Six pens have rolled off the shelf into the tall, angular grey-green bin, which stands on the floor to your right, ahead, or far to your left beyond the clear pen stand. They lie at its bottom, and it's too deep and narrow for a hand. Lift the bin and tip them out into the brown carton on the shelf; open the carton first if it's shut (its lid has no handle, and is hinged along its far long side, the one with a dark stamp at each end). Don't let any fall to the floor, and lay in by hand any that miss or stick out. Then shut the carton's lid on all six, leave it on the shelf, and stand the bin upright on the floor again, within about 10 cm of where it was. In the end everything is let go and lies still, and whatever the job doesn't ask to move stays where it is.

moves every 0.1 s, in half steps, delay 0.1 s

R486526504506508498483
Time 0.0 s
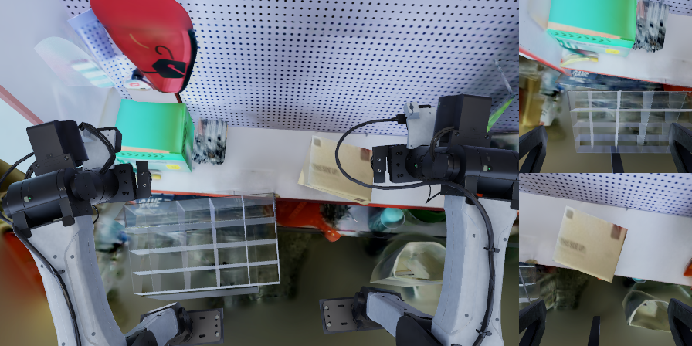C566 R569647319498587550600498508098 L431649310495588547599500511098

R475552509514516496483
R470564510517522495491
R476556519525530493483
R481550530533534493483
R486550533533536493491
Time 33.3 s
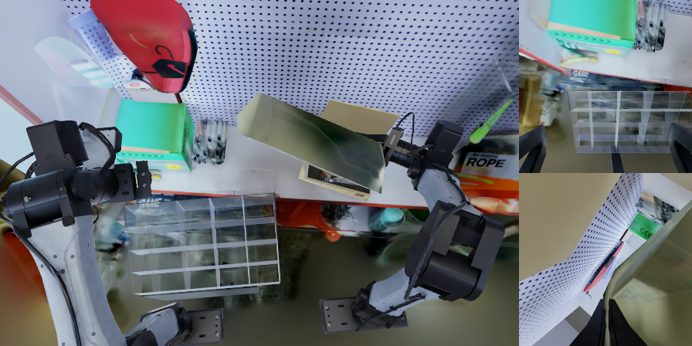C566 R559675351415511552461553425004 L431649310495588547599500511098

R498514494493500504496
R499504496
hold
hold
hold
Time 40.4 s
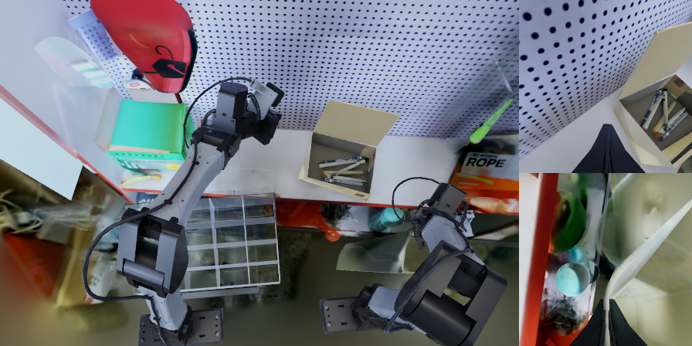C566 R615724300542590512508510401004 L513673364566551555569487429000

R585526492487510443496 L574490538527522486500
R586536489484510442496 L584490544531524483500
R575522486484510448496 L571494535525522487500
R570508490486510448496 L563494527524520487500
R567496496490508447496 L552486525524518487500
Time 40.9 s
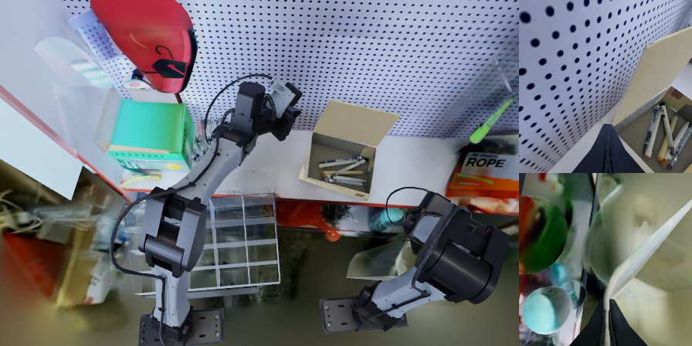C566 R621738299553585506506503400004 L526678370575541552560491421000

R562498494488508449496 L550482524524516487500
R553496488486508454496 L546486519520514490500
R546488488484508457496 L541490514518514491500
R544482488485508459496 L537490513517512493500
R544478486485508460496 L530490513515510494500
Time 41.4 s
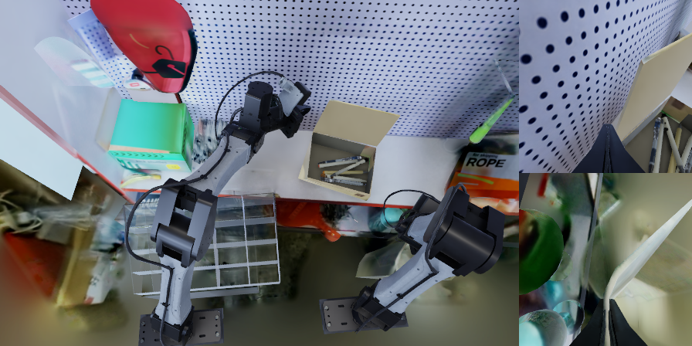C566 R625745300562579505505502400004 L532678374580534550555494416000

R541478485484508463496 L528492511513510494500
R541478485484508463496 L528492511513510494500
R540480485484508463496 L529494509513510494500
R538474486484508465496 L525496508511508495500
R538468488485508467496 L520494505509508495500
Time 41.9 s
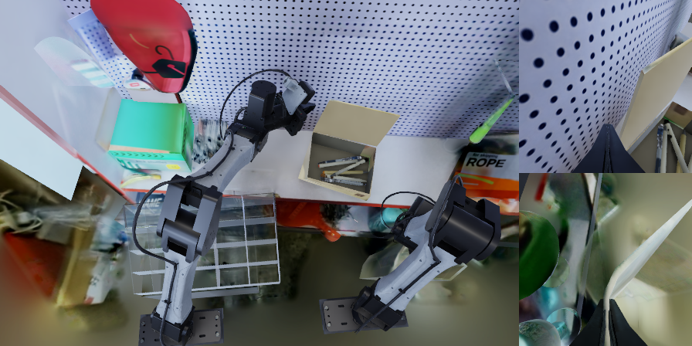C566 R626749300565576504505501400004 L535679375582530549552497415000

R536462488487508468496 L516492504507506496500
R536462486485508469496 L513490503507506496500
R533464483486508471496 L511492503507504496500
R530466482484508471496 L511492503508504498500
R528468480485510473496 L511494503506504498500
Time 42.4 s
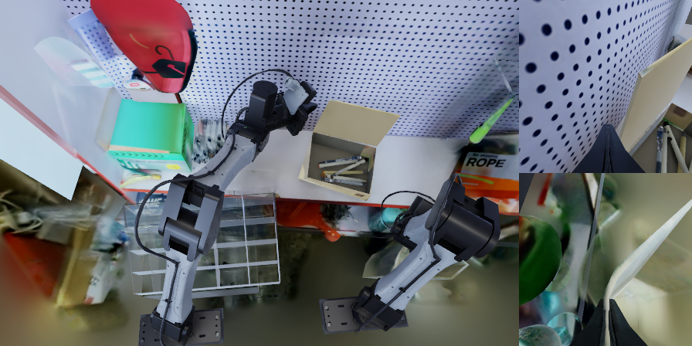C566 R628748301568573504505501400004 L537678376583529548551497414000

R525472479486510477496 L508496500
R521476478489510480496 L504498499
R517482477490510484496
R513486480493510488496
R507492481494508491496
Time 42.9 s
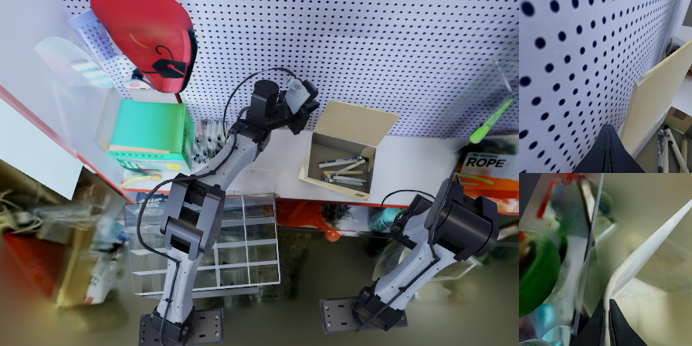C566 R630745300574568501504497400004 L538678376584527547549499413000

R505496486495506495496
R502498491
R499500496
hold
hold
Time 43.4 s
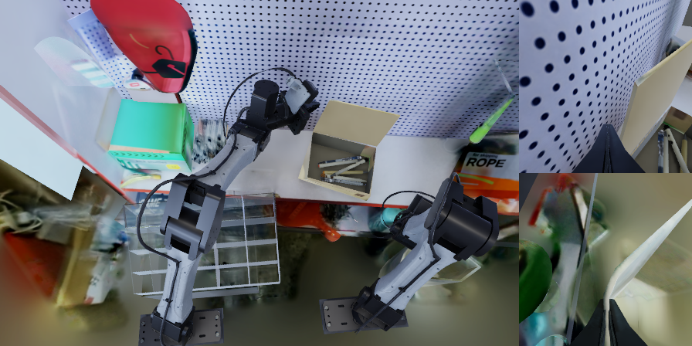C566 R631744298576565497501494400004 L538678376584527547549499413000

hold
hold
hold
hold
hold
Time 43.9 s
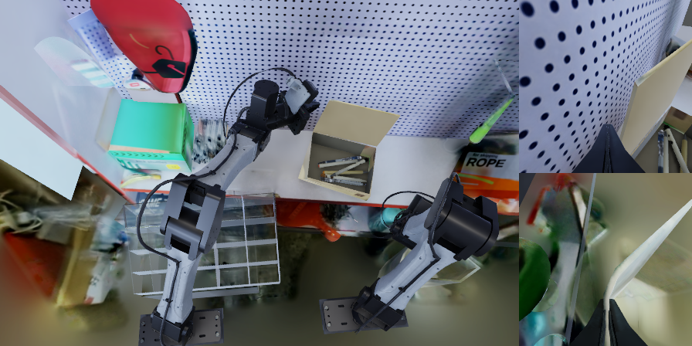C566 R631744298576565496500494400004 L538678376584527547549499413000

hold
R501526502 L522510513
R501550502 L546516525
R500560500 L567520534
R501550502 L575526534
R505528509507498496496 L549518520494496502500
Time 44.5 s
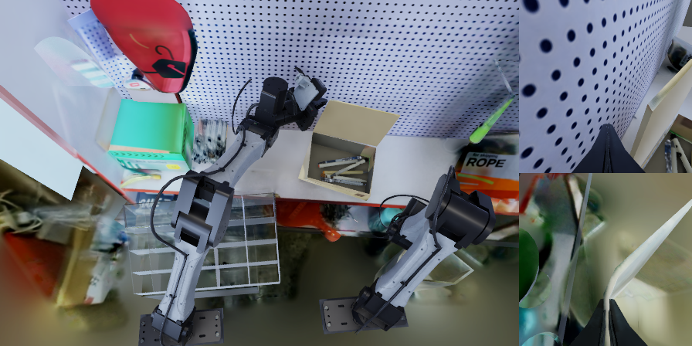C566 R630753297574567494501490400004 L545679380585526546548501412000

R510518516511500495496 L518510514494494502500
R508508514509500495496 L489502476490494509500
R507508512510500497496 L483494444488496516500
R503508512510498499496 L479488431486496518500
R503508510510500499496 L482468416489500520500
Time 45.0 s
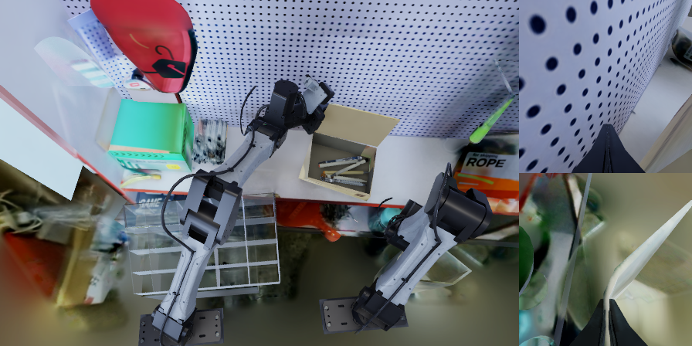C566 R631755297575565494501489401004 L547686378582534546549498413000

R503508510511500501496 L484460409493500520500
R502508508511500501496 L485470413495502520500
R503508510511500501514 L483492413493500520500
R501508510511500501510 L480512416492500523500
R500508508511500501507 L478522425489498522500
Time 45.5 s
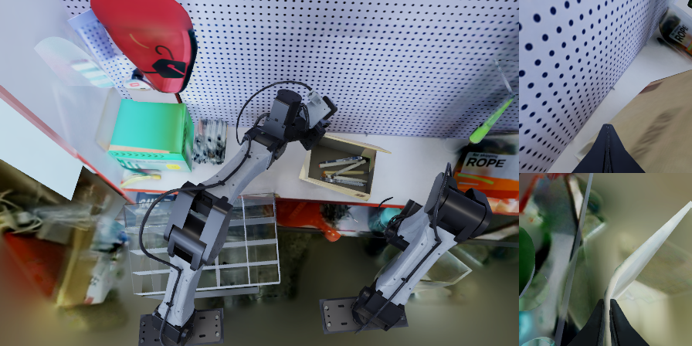C566 R631755298576564495501491400010 L544685363578546543549498413000

R495510503505500505529 L477530431490498523500
R492510500502498506530 L477534436490498525500
R491510498500498506516 L476532442492498523500
R491510498500498506500 L479540446489498528500
R491510498500498506500 L481548451486498533500
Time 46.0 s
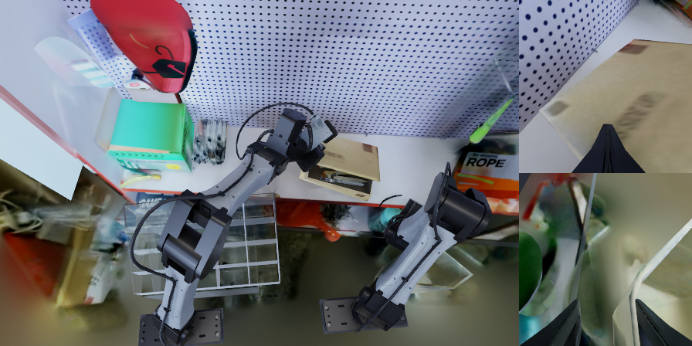C566 R632755299577563497500494400043 L542695351570561537549497413000

R491510496500498506500 L483538461489498530500
R486486495497498505500 L484538471490498525500
R482464496 L485536483493498520500
R481434497 L487534491495498514500
R486406504 L491534496496498509500
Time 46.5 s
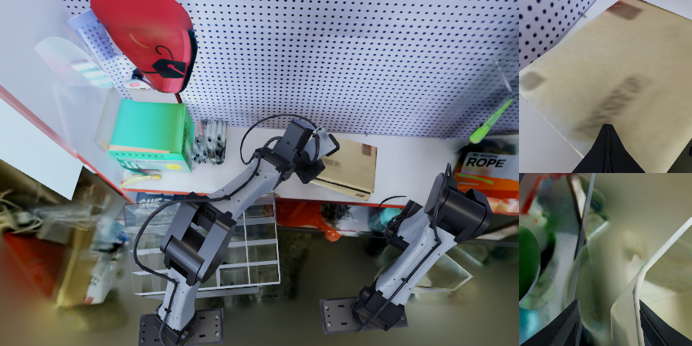C566 R630754297575566496501493400043 L540703345560573533549499413000

R497418511 L493526498498498507500
R494420502 L495526497
R490422492495502497500 L495526497
R489408489495502497500 L495528497
R492394494497502495500 L495526495
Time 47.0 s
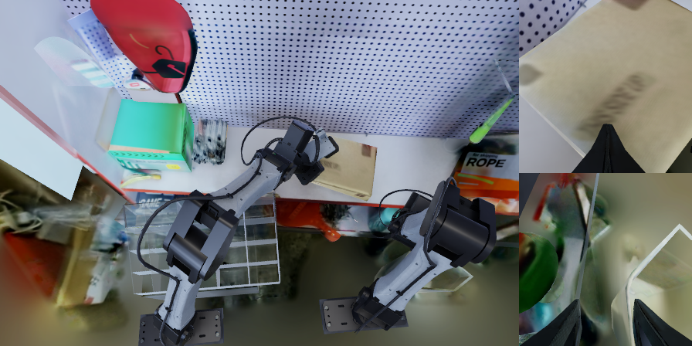C566 R627740299574567499502496400043 L540706345559574532549499413000

R489396490495502495500 L494522493
R486404487491502496500 L494518493
R493430488491502496500 L494516493
R499454490491504496500 L494516493
R503476487490504494500 L493492488
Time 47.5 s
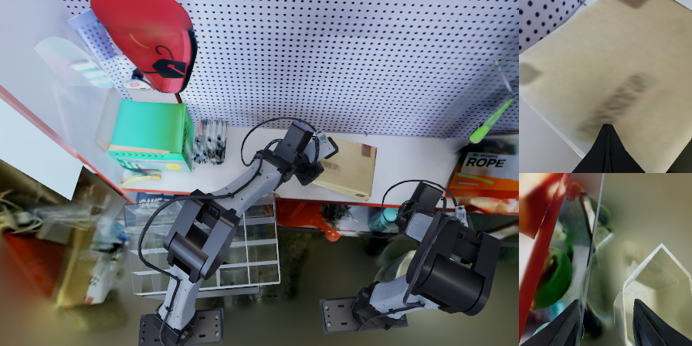C566 R625724300574568500503497400043 L540707345559574533549499413000

R506478492494504493500 L491466482
R510474499497502490500 L486440471497500505514
R511472503499502490500 L483414459497500505510
R512472505501502487500 L486404462500500500507
R512474505501502489500 L486388464503498497513
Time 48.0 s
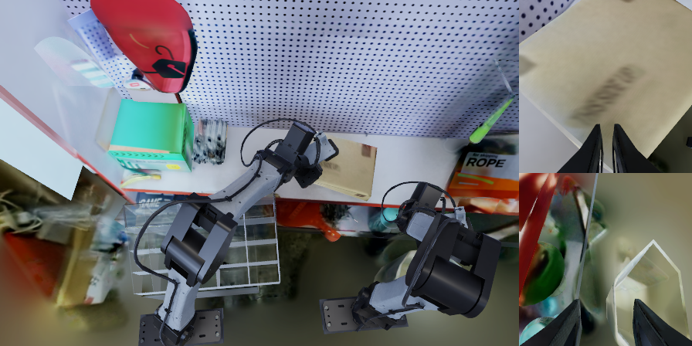C566 R624724298573569497502493400043 L539704341557576531549499413011

R509482502502502491500 L486388464503498497514
R506490500 L484396463501498498508
R502496499 L488414472
L489420476503496497515
L490426478503496497515
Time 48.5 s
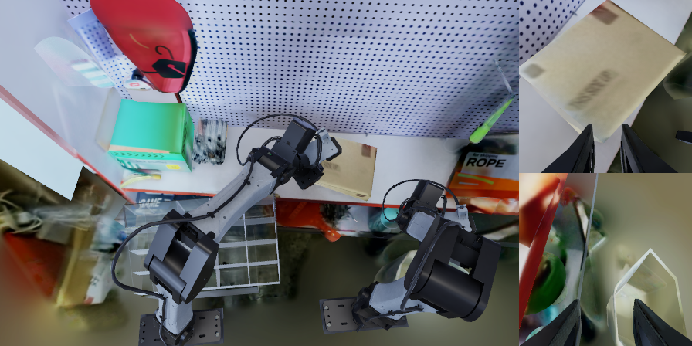C566 R625721298576565496500494400043 L537691335557576530548499412027

L490426480503496497508
L493424481503498495500
L493426488505496495500
L494430487505496495500
L494434487505496495500
